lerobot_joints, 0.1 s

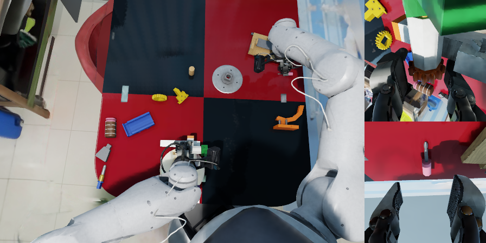R joints 20 -38 -78 -51 -5 -45 42, 316 -664 60, -29 -28 -91, 70 -71 0, 57. L joints -24 -88 33 -113 38 -1 -47, 323 -88 153, 39 -32 -87, -65 57 -50, 42. Camera 253 -33 994, 17 -14 -97, -64 -77 0
{"right_j1.pos": 20.1, "right_j2.pos": -38.0, "right_j3.pos": -77.7, "right_j4.pos": -51.5, "right_j5.pos": -5.2, "right_j6.pos": -45.0, "right_j7.pos": 42.4, "right_grip.pos": 47, "left_j1.pos": -24.1, "left_j2.pos": -87.9, "left_j3.pos": 32.6, "left_j4.pos": -112.5, "left_j5.pos": 37.5, "left_j6.pos": -0.8, "left_j7.pos": -47.4, "left_grip.pos": 35}

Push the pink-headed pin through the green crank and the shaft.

{"right_j1.pos": 19.6, "right_j2.pos": -37.5, "right_j3.pos": -78.0, "right_j4.pos": -51.4, "right_j5.pos": -6.8, "right_j6.pos": -44.9, "right_j7.pos": 40.6, "right_grip.pos": 33, "left_j1.pos": -24.1, "left_j2.pos": -87.9, "left_j3.pos": 32.6, "left_j4.pos": -112.5, "left_j5.pos": 37.5, "left_j6.pos": -0.8, "left_j7.pos": -47.4, "left_grip.pos": 0}
